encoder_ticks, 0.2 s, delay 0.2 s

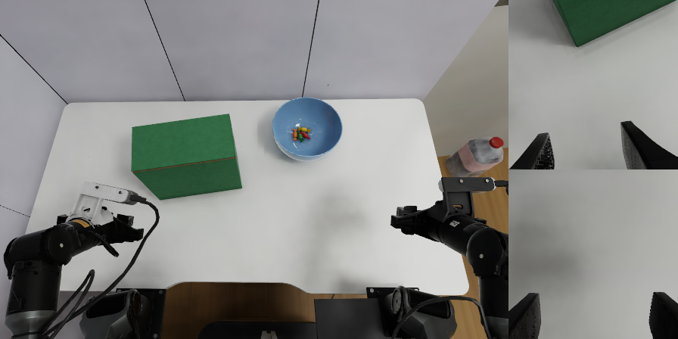R joints -15 40 -36 11 60 -15, 178 -318 227, 51 3 -86, -3 -100 -5, 65. L joints 10 44 -36 -9 61 24, 176 311 216, 44 -5 -90, -18 -98 -4, 42. Camera 1 -3 862, 41 3 -91, 0 -100 -4
1878,2508,1634,2168,2733,1879,65,2165,2544,1636,1947,2744,2323,42

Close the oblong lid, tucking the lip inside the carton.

1831,2503,1641,2162,2751,1818,66,2205,2514,1643,1942,2747,2288,42
